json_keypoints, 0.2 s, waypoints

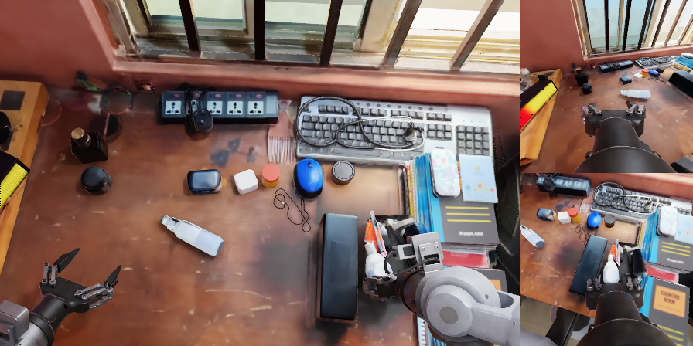R 301 -222 84, 29 9 -95, 27 -96 0, 65. L 298 322 113, 78 -24 -58, -28 -96 2, 90. Camera 124 6 989, 39 2 -92, 6 -100 0
{"right": {"points": [265.4, -231.9, 198.0, 289.2, -180.8, 83.8, 312.3, -262.6, 83.7]}, "left": {"points": [204.7, 350.7, 183.6, 282.5, 269.8, 114.3, 313.2, 375.2, 112.6]}}

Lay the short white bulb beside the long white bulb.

{"right": {"points": [266.0, -231.7, 183.7, 290.1, -180.4, 69.6, 312.7, -263.0, 69.4]}}
